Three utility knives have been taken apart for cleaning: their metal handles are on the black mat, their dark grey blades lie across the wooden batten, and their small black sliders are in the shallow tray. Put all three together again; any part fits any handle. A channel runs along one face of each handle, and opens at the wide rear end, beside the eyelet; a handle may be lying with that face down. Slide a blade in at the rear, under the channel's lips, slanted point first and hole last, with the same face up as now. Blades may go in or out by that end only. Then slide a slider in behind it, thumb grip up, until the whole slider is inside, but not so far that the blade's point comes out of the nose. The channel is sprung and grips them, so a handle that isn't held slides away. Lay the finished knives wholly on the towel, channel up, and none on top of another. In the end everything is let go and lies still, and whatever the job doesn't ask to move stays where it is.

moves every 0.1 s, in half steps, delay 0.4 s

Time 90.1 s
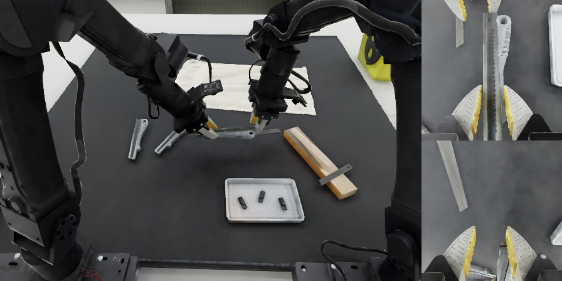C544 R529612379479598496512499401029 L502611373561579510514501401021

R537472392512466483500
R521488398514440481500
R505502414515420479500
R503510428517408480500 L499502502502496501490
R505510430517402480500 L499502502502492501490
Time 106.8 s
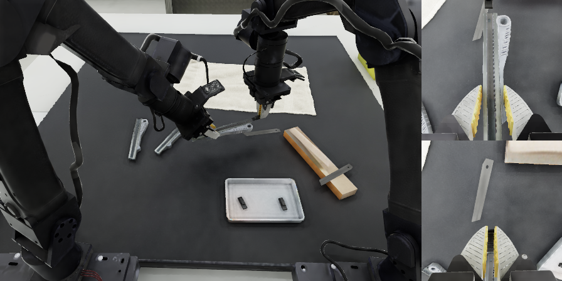C544 R533608385501600501542500409005 L502611373555579528543503410021

R493500496
R487500494
R485502493
R489500495
R489500495
R485500493
R485500493
R483502493499500504495
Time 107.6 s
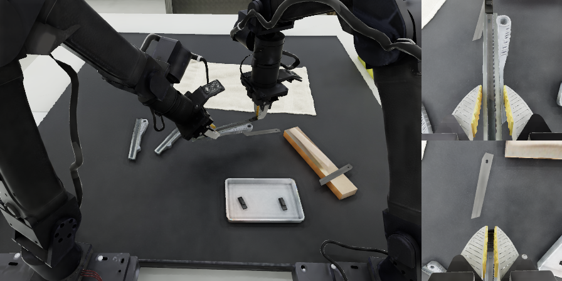C544 R532608385501600501542500409005 L502611373555579528543503410021

R483500493
R485500493
R484502491498500506495
R482502490496498507495
R484502491496498507495
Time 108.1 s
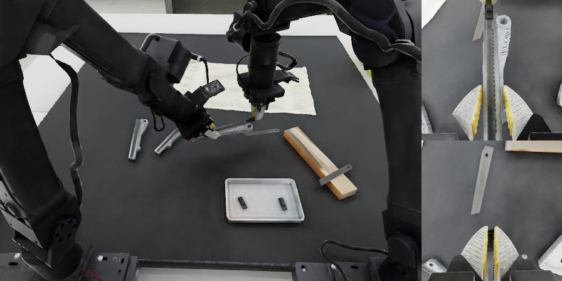C544 R530608384502600501541500409005 L502611373555579528543503410021

R485502493496498507495
R487500494498500506495
R489500495
R489500495
R491500495
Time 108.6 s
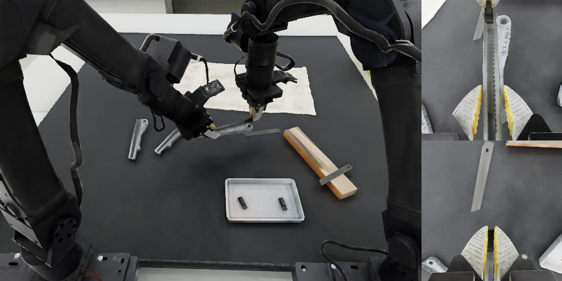C544 R529608383501600501541501409005 L502611373555579528543503410021

R491500495
R493500496
R495500496
R495500496
R497500495
R497500495
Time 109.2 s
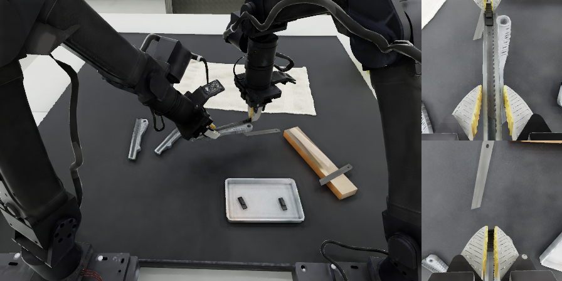C544 R528608383500600501541501409005 L502611373555579528543503410021

R497498497
R499496498
R499496498
R499496498
R499496498
R499496498
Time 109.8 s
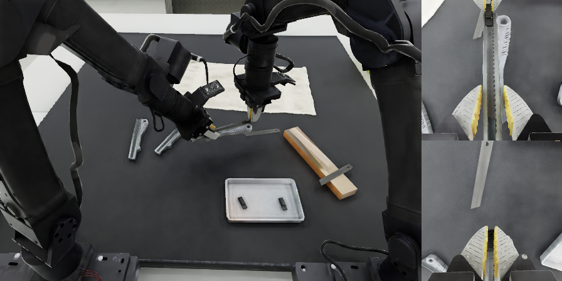C544 R528609383500600501541501409005 L501611373554579528543503410021

R499496498
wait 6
R498496501500498500514
R498498501500498500514
R499498504502500501511
R499498504 L499500504
L499500504
L499500504
R508498507 L499500504
R515498511 L499500504
R525498514501500498500 L499500504
R532498518
R528498519
R524498518
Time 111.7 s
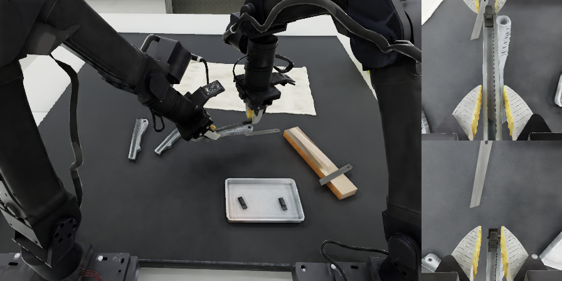C544 R527609383499600500541501409018 L502611373555579527542502409021

R524498516504502495500
R524498516504502495500
R524498516504502495500
R524498516504502495500
R523498515504502495500
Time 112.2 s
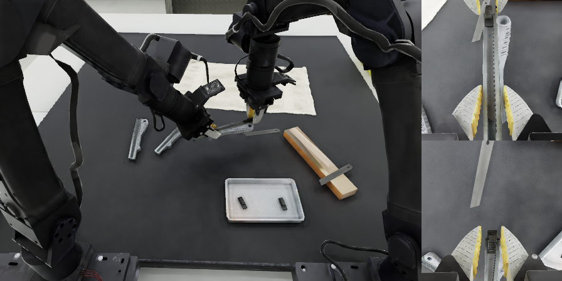C544 R528609383498600500543501410018 L502611373556578528542502409021

R517498514504502495500
R512498510504500495500
R506498508
R505498506
R503500505
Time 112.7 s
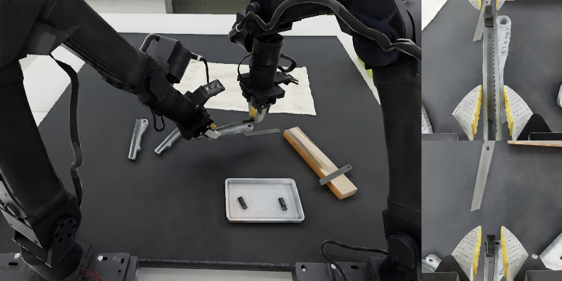C544 R529609384497600500542501409018 L502611373555578529542503410021

R502500501
R500500500
hold
hold
R498502499500502500481
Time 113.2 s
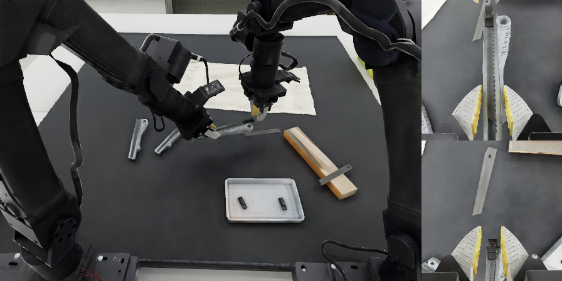C544 R530608385499600501543501410018 L502611373555579528543503410021

R498502499500502500481
hold
hold
hold
hold
R497502497
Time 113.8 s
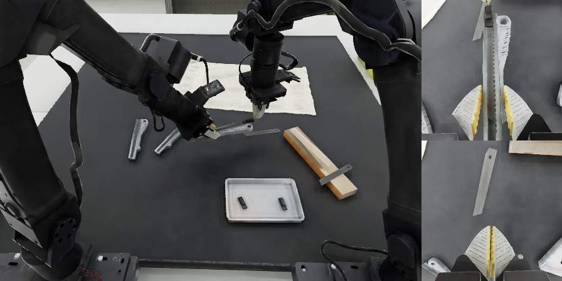C544 R531608385500600501543501410000 L502611373555579528543503410021

R493502496
R486502490
R479502485
R472502481
R469500480
R467500479
R465500479496498505500
